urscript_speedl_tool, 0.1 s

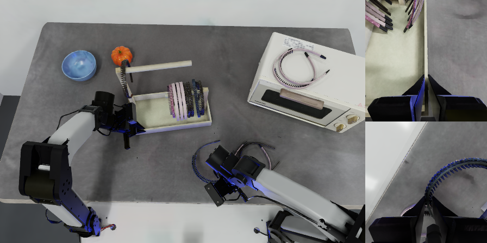R 133 855 147, -6 99 10, -57 -11 82, 11. L -153 895 329, 64 77 8, 13 -1 -99, 5. Camera 929, -1 93 38, 100 1 0

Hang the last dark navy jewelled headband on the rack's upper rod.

speedl(in_tool([0.000, 0.001, 0.006, 0.00, 0.00, 0.00]), a=5) # right
rq_move(255) # right
speedl(in_tool([0.000, 0.000, 0.000, 0.00, 0.00, 0.00]), a=5) # left
rq_move(255) # left
